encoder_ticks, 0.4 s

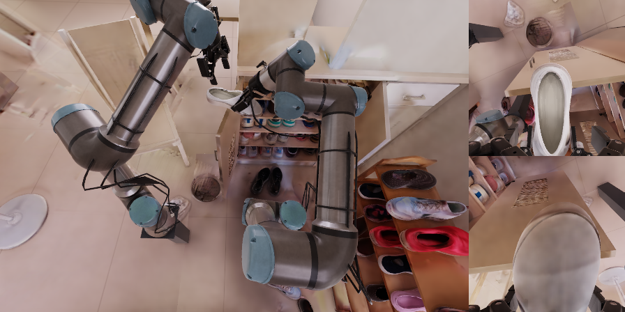R joints 84 -116 97 -84 -57 -67, 360 -63 281, 24 52 -82, -91 42 0, 79. L joints 45 -84 48 -60 -106 69, 388 0 373, -13 -27 -96, 90 -43 0, 88. Camera -199 -47 860, 48 -1 -87, 2 -100 2
3002,727,3150,1094,1397,1287,79,2558,1096,2595,1363,840,2837,88

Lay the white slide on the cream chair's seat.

3004,728,3152,1092,1398,1289,39,2555,1087,2622,1344,841,2833,88
